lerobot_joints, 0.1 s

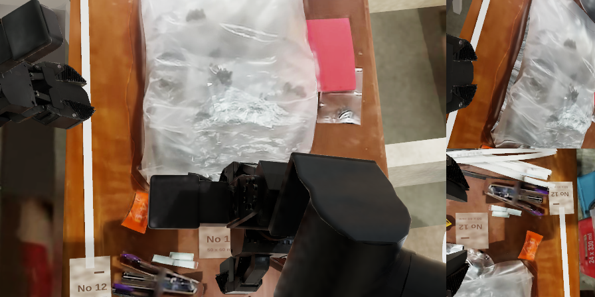R joints -41 -29 77 -109 7 62 51, 323 -6 37, -3 29 -96, 99 11 0, 66. L joints -26 40 -39 -89 3 39 -50, 473 189 45, 22 -47 -85, -90 -43 0, 0. Camera 187 -21 917, 27 3 -96, 11 -99 0
{"right_j1.pos": -41.2, "right_j2.pos": -28.8, "right_j3.pos": 77.3, "right_j4.pos": -108.8, "right_j5.pos": 7.2, "right_j6.pos": 62.4, "right_j7.pos": 51.2, "right_grip.pos": 80, "left_j1.pos": -25.7, "left_j2.pos": 39.7, "left_j3.pos": -38.6, "left_j4.pos": -89.5, "left_j5.pos": 3.2, "left_j6.pos": 39.3, "left_j7.pos": -49.6, "left_grip.pos": 0}

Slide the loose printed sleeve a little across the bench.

{"right_j1.pos": -41.3, "right_j2.pos": -28.7, "right_j3.pos": 77.4, "right_j4.pos": -108.8, "right_j5.pos": 7.3, "right_j6.pos": 62.4, "right_j7.pos": 51.2, "right_grip.pos": 75, "left_j1.pos": -25.8, "left_j2.pos": 39.6, "left_j3.pos": -38.7, "left_j4.pos": -89.4, "left_j5.pos": 3.2, "left_j6.pos": 39.3, "left_j7.pos": -49.7, "left_grip.pos": 0}
